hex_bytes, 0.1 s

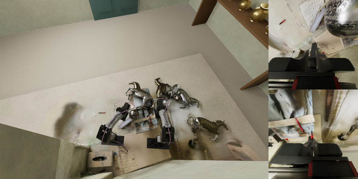R 242 1336 375, -2 100 9, 99 1 12, 7. L -125 1340 367, -2 99 15, 90 8 -43, 27. Camera 1672, 0 88 47, 100 0 0

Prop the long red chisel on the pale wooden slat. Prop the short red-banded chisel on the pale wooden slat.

7FB75C80380180B7A8FFF7CD76984B7F47EE82EAD5
